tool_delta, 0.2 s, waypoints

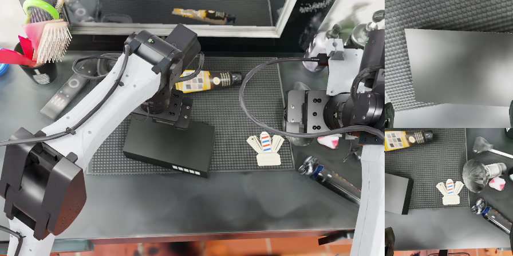R 250 560 271, -2 89 45, 100 0 4, 98. L -22 746 335, -3 100 4, 98 4 -18, 98. Camera 864, 7 92 39, 100 -8 0

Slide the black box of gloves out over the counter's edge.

L509518500497500501500
